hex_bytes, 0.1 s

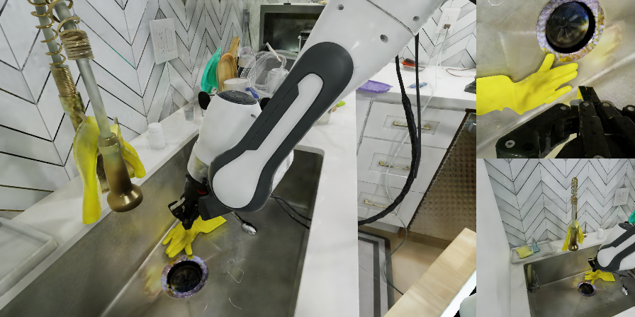R -122 467 433, -35 94 3, -73 -25 -63, 0. Camera 618, 0 54 84, 100 0 0

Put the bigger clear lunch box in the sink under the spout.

7C37956FC85D7E78BC86A
